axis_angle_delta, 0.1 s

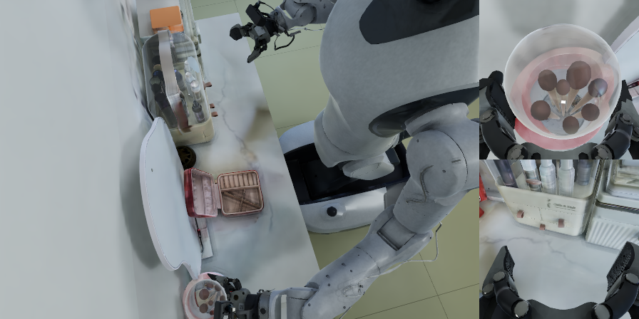R 248 -345 188, 93 24 -28, 25 -97 -2, 121. L 510 395 174, 90 -26 -35, -28 -96 0, 114. Camera 401 309 961, -8 -32 -94, -97 24 0

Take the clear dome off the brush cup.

left position: 0.0 0.0 0.0; gripper: 7.3
